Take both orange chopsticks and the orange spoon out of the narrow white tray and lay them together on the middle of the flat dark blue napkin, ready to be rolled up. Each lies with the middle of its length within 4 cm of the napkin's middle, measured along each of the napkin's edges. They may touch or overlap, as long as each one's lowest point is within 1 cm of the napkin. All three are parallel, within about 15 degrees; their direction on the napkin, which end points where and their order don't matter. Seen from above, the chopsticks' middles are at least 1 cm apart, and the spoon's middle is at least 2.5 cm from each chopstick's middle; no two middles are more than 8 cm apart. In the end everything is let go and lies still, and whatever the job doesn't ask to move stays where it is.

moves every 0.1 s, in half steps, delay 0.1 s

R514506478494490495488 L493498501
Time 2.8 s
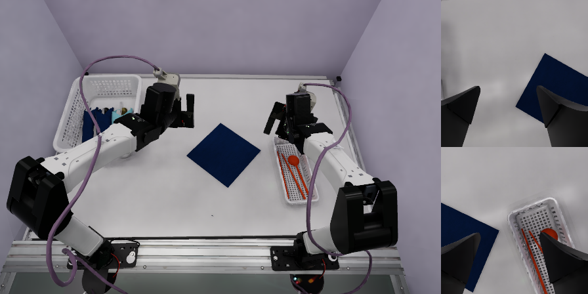C558 R555683384510569572594517471085 L467669389516551584599494485086

R528510458486480488488 L485496499
R543518434478468482477 L470494498
R554512422478462477486 L454490497
R555512416477456475476 L436478498
R549518413475452474485 L426464500
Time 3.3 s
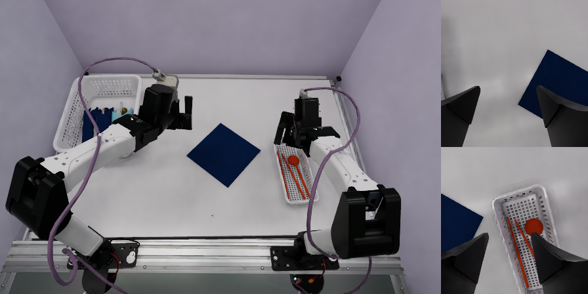C558 R561687376507576565598508481060 L464671388515554583599494485086

R544526419474452476476 L436458498506502496500
R537532427475456478486 L447464498505504498500
R532528438480460483490 L460474495504504500500
R520516456488470487500 L476482494
R515512467492476489486 L481486493
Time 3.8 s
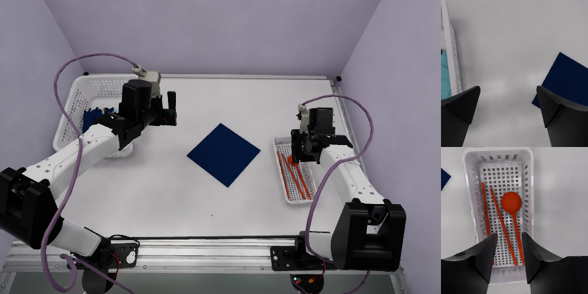C558 R569692363503584554600494504035 L454667389514553584599494487086

R511510474494480490486 L487482495
R512512477493482492489 L484480496
R513512480495484493500 L483478498
R512510481496486495500 L483478498
R512510481496488495500 L485478499
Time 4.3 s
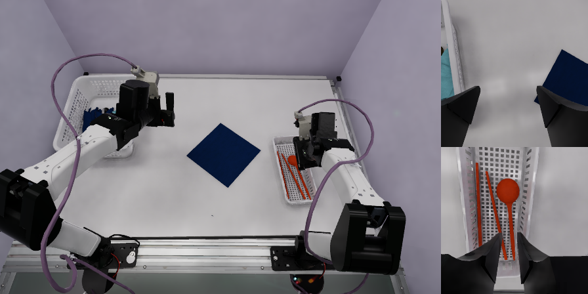C558 R571695359502587550598490515021 L452668388515553583599494486086

R511508483496488495500 L486480497
R511510483496490495500 L486480497
R507506486497492496500 L486480497
R505504489499494497500 L487478498
R504498493 L489480499
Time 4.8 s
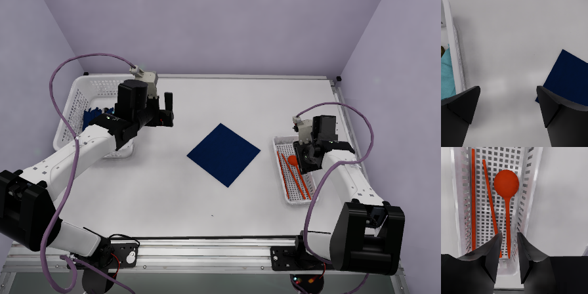C558 R573698356501588547597488520021 L452668388515553583599494486086

R503496495 L489480499
R502494496 L489480499
R504494497 L491480500
R502494496 L494486499
R502496496 L500496500
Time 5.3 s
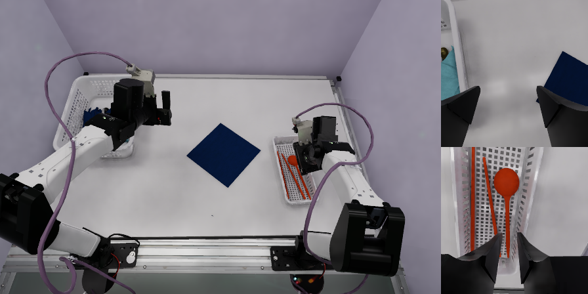C558 R573697356501588547597487522021 L450665388515552584599494486086

hold
L502504501
hold
hold
L500504500
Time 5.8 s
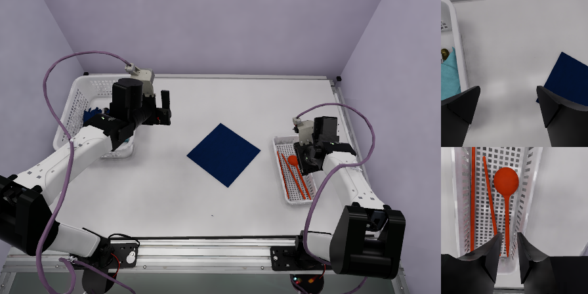C558 R573697356501588548597487522021 L450665388516551584599494485086

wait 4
R499524502
R498542504
R499542506
R500538513
R501530521
R500530522506502501500
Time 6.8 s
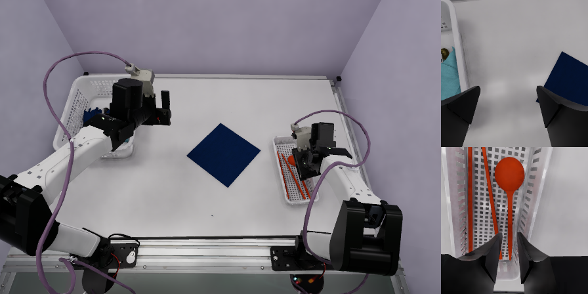C558 R573703353501589545597488522021 L450665388516551584599494485086

R500530518
R499524520
R500516518
R500514518
R499516515
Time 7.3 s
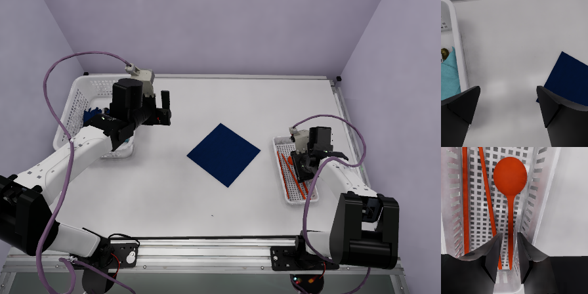C558 R573708354501589546597488522021 L450665388516551584599494485086

R500520513
R498520513
R500514513
R499506515
R498506513
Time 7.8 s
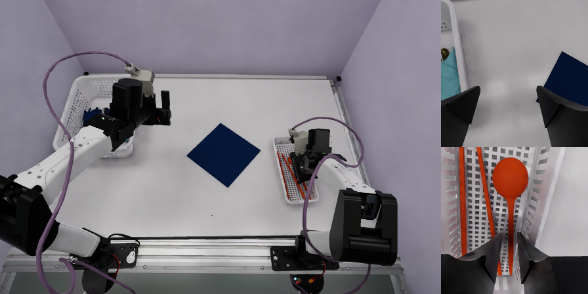C558 R573710355501589546597488522021 L450665388516551584599494485086

R499506511
R498506508
R498506508
R499506506
R498506504
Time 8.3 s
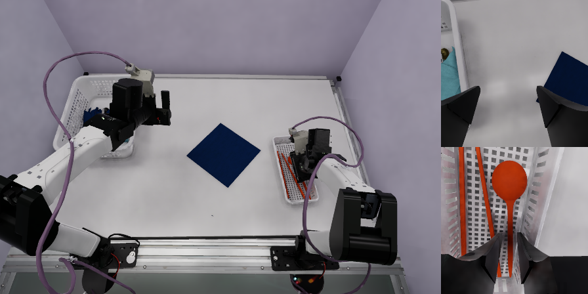C558 R573710356501588548597487522021 L450665388516551584599494485086

R499506502
R497506501
R498506499
R498506499
R499506497498500499479
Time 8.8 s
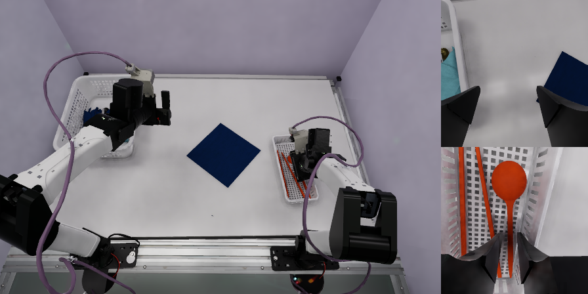C558 R573710356501588548597487521021 L450665388516551584599494486086

R497506496496500498479
R500506496496500498487
R500506496496500498490
R502506496496502498490
R502506496496500498490
R497494505
R494484515
R490446524
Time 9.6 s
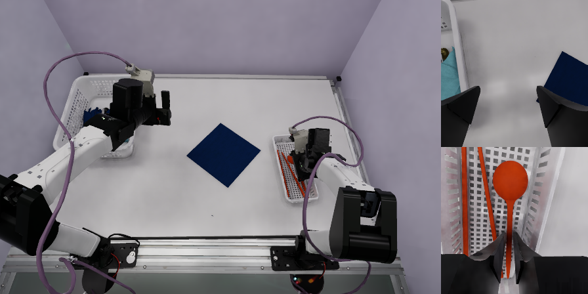C558 R573711357500587548597488521010 L450665388516552584599494486086

R488410528
R465380529
R446368526502500501490
R423398514
R417426505496504503490
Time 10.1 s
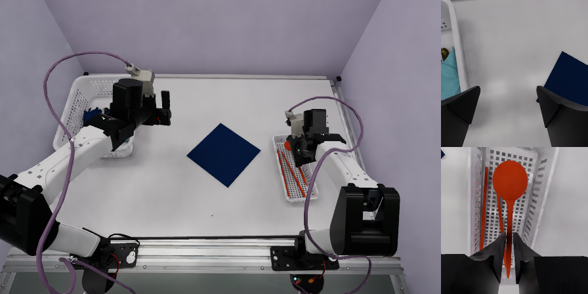C558 R567697364498588548597489524010 L450665388516552584599494486086

R419448505495506502490
R446464504496508500490
R446472513498508499490
R442472517500508500490
R426468525503508499490
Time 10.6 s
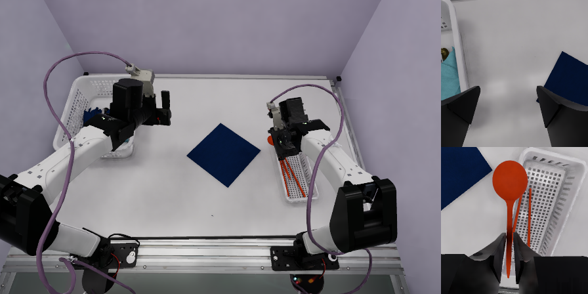C558 R552692365496589544596492525010 L450665388516552584599494486086

R438466524506506501490
R441470524506506501490
R438472524506508501490
R425472533506506501490
R436474528506504501490
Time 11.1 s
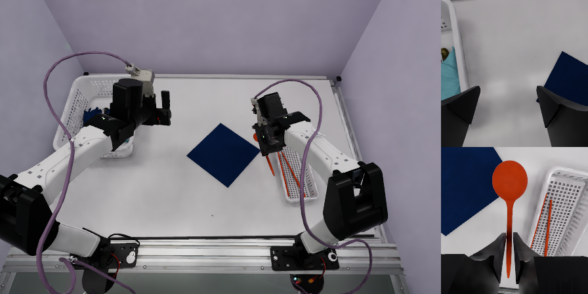C558 R538691368495590544597493525010 L450665388516552584599494486086

R438478524506506501490
R437480526506508501490
R423480532506506501490
R434480527506504501490
R436484524506504501490
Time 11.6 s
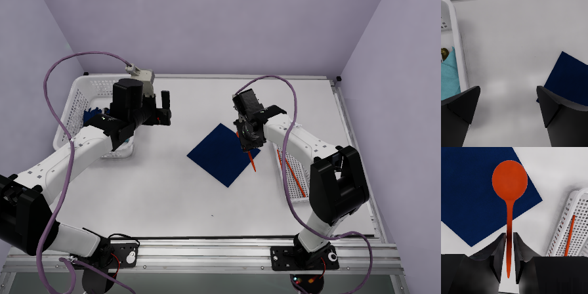C558 R523693372493590543597495525010 L450665388516552584599494486086

R438486524506506501490
R425490533508506502490
R437488526508504502490
R439498523506502501490
R443500527508504502490
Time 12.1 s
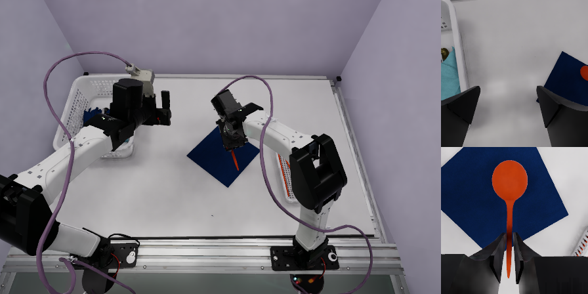C558 R511697375492591541597496526010 L450665388516552584599494486086

R437502535512504504490
R441504532512504504490
R453504525512502504490
R467498526512504504490
R478494529513504505490
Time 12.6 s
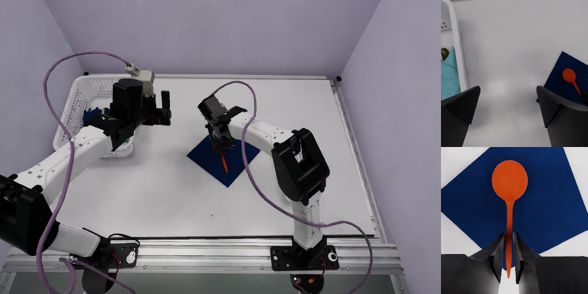C558 R502704376492592539597497525010 L450665388516552584599494486086

R482492527513504505490
R484492523513502502490
R486496518511502501490
R491502513509502500490
R493504510507502499490
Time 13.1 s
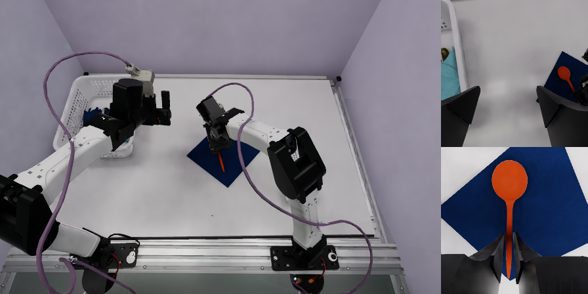C558 R500706379491590542597499524010 L450665388516552584599494486086

R494504508507502499490
R495500506505500498490
R495496504506500496490
R496492503506500496490
R496490503506500496490
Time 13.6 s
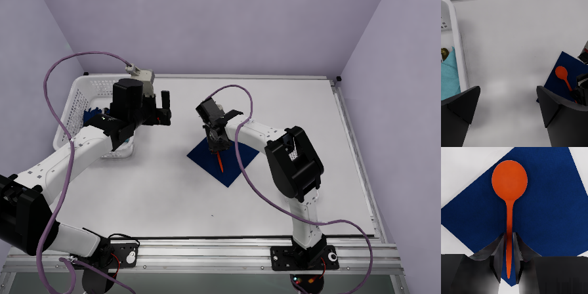C558 R499708380490590542597499524010 L450665388516552584599494486086

R498490504506500496490
R500490504506500496490
R500490504
R500490504
R501492503
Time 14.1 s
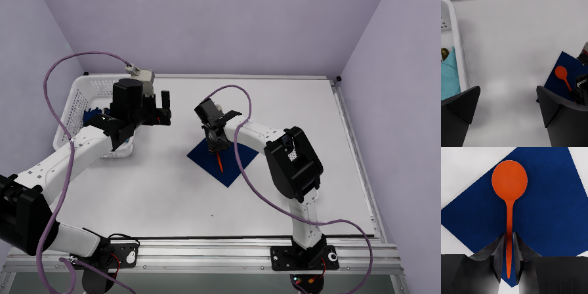C558 R499708380491589544597498524010 L450665388516552584599494486086

R501492503
R499492502
R499492502
R499492502
R499492502
R499492502
R497492501
R497492501
R497494501
R497494501
R499494502
R499494502
R499494502
R497494501
R499494502
R499494502
R499510502
R500526500
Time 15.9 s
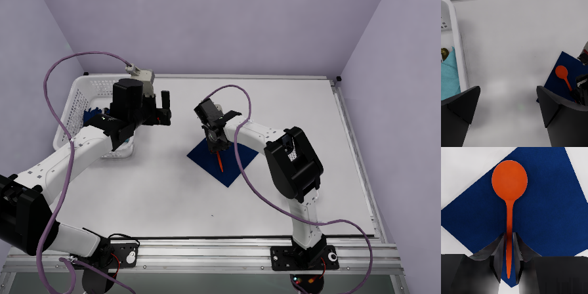C558 R499708380492589545597497524010 L450665388516552584599494486086

R500534500
R502542496
R503536495496500498514
R503532495496500498508
R504530493495500497507
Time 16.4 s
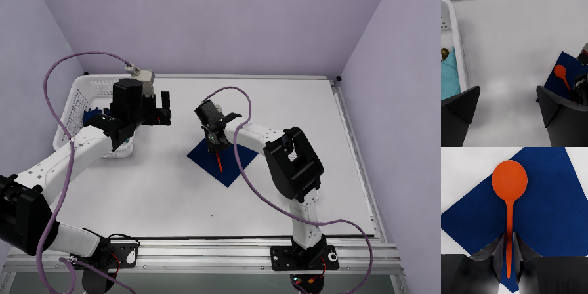C558 R498709381490588547597498524015 L450665388516552584599494486086

R506530492495500497500
R507532490493500496500
R507532490493500496500
R505528491493500496500
R503514495495500497500
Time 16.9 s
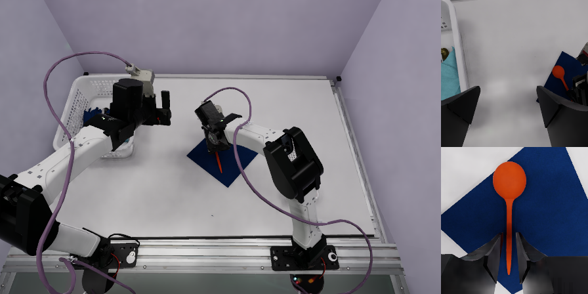C558 R498710381490588547597498524018 L450665388516552584599494486086

R499498497
R500466500
R500436500
R526410493
R557396482
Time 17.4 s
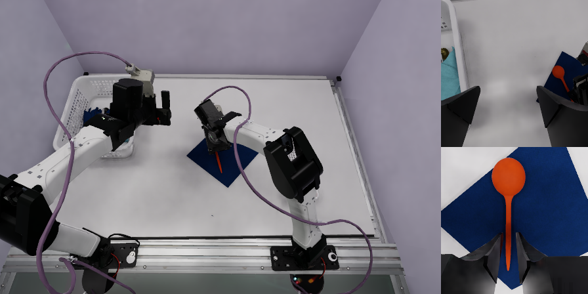C558 R499708380491589545597497524018 L450665388516551584599494486086

R584410467498498499500
R602420467
R606444464
R601470462496496498500
R596482457496494498500
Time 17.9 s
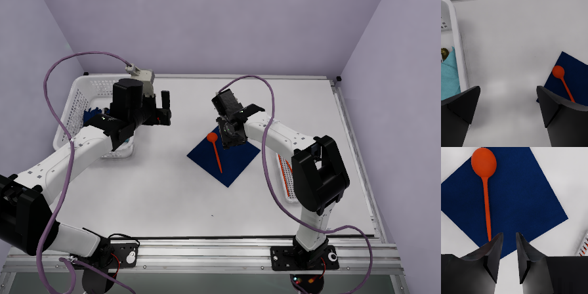C558 R513695376491588546597498523018 L450665388516551584599494486086

R594482461498492499500
R565478475502494501500
R560476479504494502500
R563480478504494502500
R581488470
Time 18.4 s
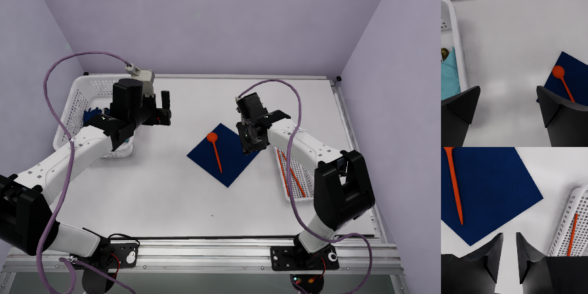C558 R528693370491589544597498525018 L450665388516551584599494486086

R564486481
R561484482504494502500
R562488480504492502500
R579496469501492503500
R565492479
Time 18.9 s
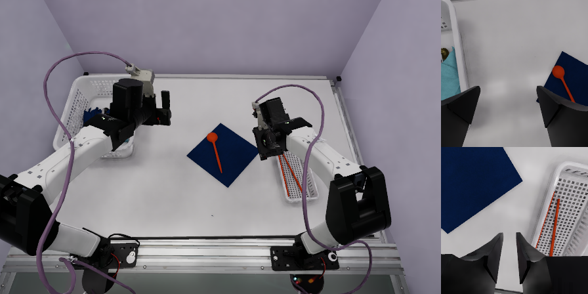C558 R541694365491590543597498526018 L450665388516551584599494486086

R559492481504494502500
R557498477502492501500
R565506470499492502500
R559502476502494501500
R545500483504492502500
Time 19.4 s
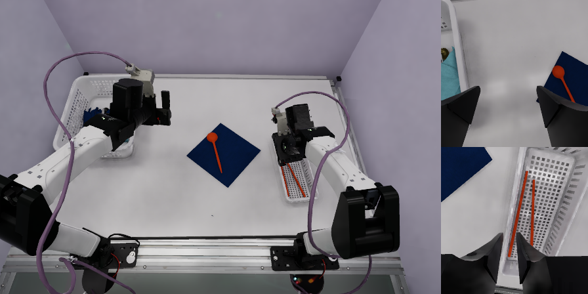C558 R556695361491590544597497524018 L450665388516551584599494486086

R531504484503490504500
R528508485501492503500
R525506490503494504500
R519502494504494502500
R515500497505494503500
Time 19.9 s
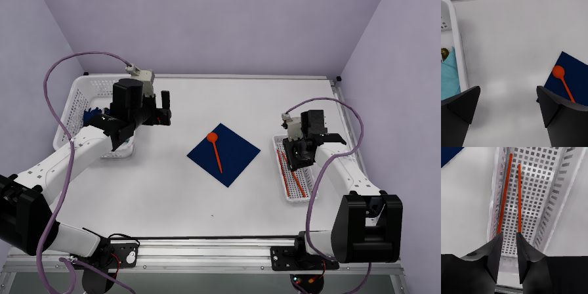C558 R563697357490590542596498527018 L450665388516551584599494486086

R514498498505496503500
R515498497505496503500
R515498497
R512496499
R506494501
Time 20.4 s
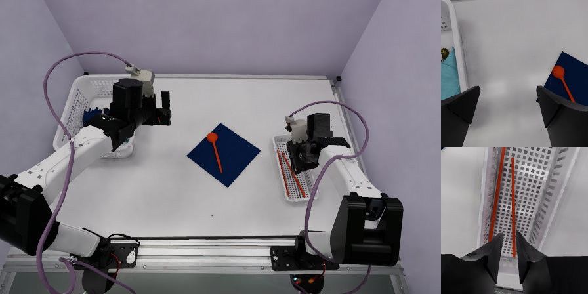C558 R566699356490590543596498528018 L450665388516551584599494486086

R501492503
R499492502
R500494500
R500494500
R500496500
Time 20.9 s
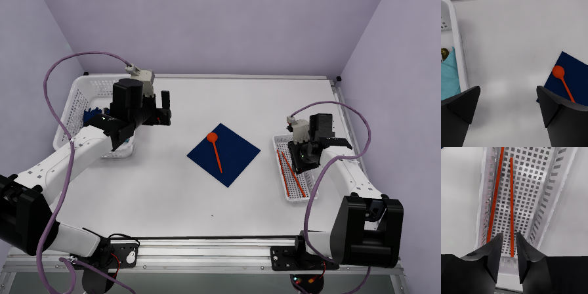C558 R566698356489589544596498529018 L450665388516551584599494486086

hold
hold
hold
hold
R502522505
R503538508
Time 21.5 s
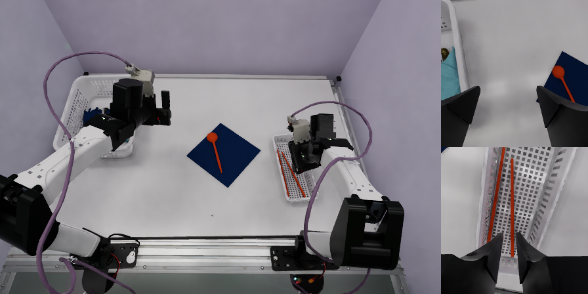C558 R566698357488589544596499529018 L450665388516551584599494486086

R503540508
R501544507
R502540510
R501540507
R501536507
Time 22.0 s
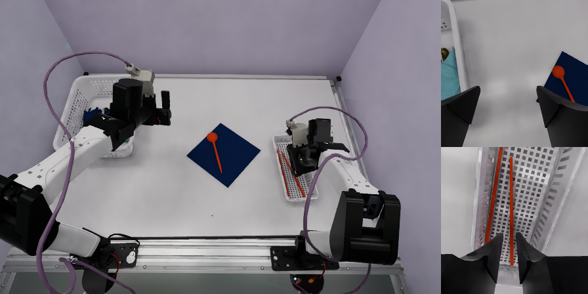C558 R566704357488589545596498529018 L450665388516551584599494486086

R501532507
R501528507
R500528504
R499528502
R499526502
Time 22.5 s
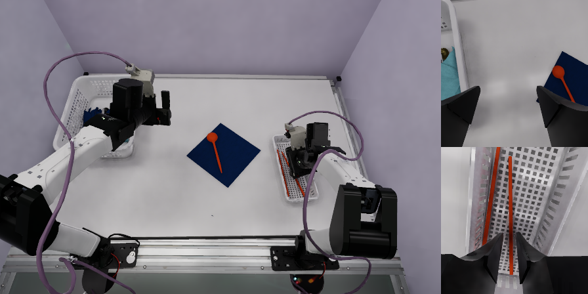C558 R567708357488588545596498529018 L450665388516551584599494486086

R499520502
R500516500
R500512500
R499512497
R499512497
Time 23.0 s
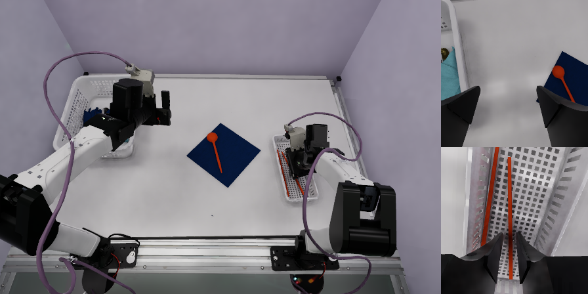C558 R567710358488588546596498529018 L450665388516551584599494486086

R499512497
R499512497
R499508497
hold
hold
